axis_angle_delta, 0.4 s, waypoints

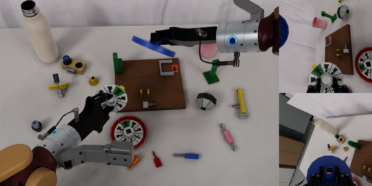R 598 -25 279, 39 79 -47, 33 -60 -73, 24. L 522 94 146, 75 -52 -41, -48 -1 -88, 26. Camera 172 42 774, 51 -3 -86, -6 -100 0

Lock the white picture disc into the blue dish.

right position: 0.0 -0.1 0.0; rotation: 0.22 0.22 -0.95 0.1; gripper: 0.0
left position: 0.4 -2.1 2.0; rotation: 0.43 -0.78 -0.45 16.8; gripper: 0.0
